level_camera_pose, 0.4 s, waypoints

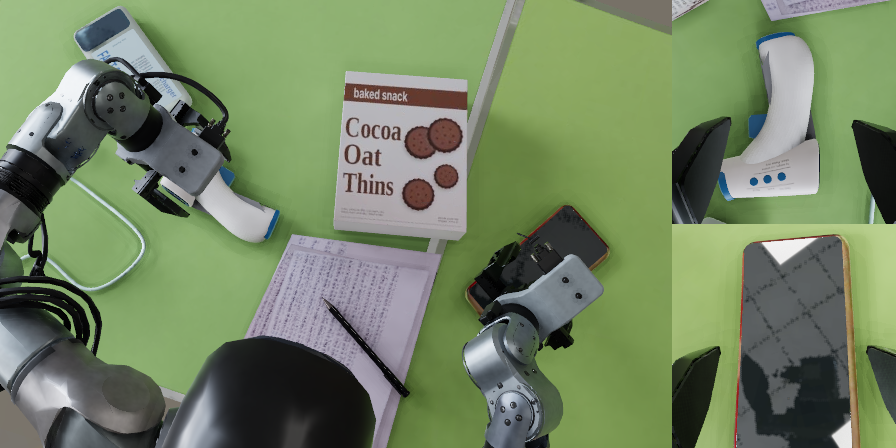R 226 930 91, 42 74 52, 63 17 -75, 81. L -145 884 189, 43 85 -32, -59 -1 -81, 70. Camera 966, 0 99 16, 100 0 0
R556733273542574552563517425081 L464721297543585468441499419070

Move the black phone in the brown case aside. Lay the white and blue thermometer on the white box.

R556738275549575545563506423082 L470736293540585467438499421059
